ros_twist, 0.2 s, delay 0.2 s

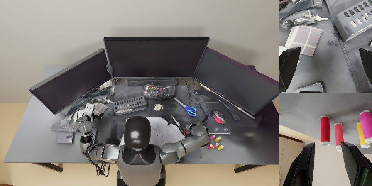R 158 -424 75, -37 -53 -76, 81 -59 2, 33. L 282 298 172, 73 -25 -63, -30 -95 4, 82. Camera -188 -16 1130, 55 4 -83, 5 -100 -1

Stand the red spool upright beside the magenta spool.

right_twist: {linear: {x: 0.003, y: 0.006, z: 0.009}, angular: {x: 0.06, y: -0.04, z: 0.03}}
right_gripper: {position: 0.033}
left_twist: {linear: {x: 0.000, y: 0.000, z: 0.000}, angular: {x: 0.00, y: 0.00, z: 0.00}}
left_gripper: {position: 0.082}
